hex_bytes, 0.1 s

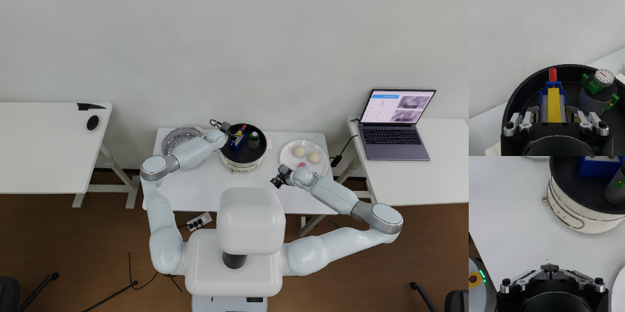R 219 1279 583, -35 88 31, 54 -8 84, 0. L 21 1248 876, 35 73 59, 86 0 -51, 39. Camera 1465, 1 86 50, 100 -1 0

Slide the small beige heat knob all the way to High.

8A07B58E672A85B904FFF71976871680A7F37F9844
